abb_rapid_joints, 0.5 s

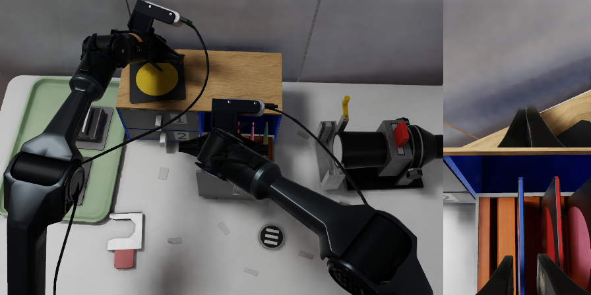R joints 48 117 -95 -31 56 65, 383 1 160, 49 -1 -87, -2 -100 0, 15. L joints -10 137 -124 -14 38 20, 622 146 178, 66 -29 -69, -40 -92 1, 0. Camera -17 -7 956, 44 1 -90, 3 -100 0
T_ROB_R: MoveAbsJ [48.2,117.4,-95.3,-31.3,56.4,64.5], vmax, fine, tool0;
T_ROB_R: g_MoveTo 15.2;
T_ROB_L: MoveAbsJ [-10.4,136.7,-124.2,-14.4,37.6,20.2], vmax, fine, tool0;
T_ROB_L: g_MoveTo 0.0;

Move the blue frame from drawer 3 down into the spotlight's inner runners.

T_ROB_R: MoveAbsJ [48.1,119.5,-90.9,-33.7,50.8,68.5], vmax, fine, tool0;
T_ROB_R: g_MoveTo 16.1;
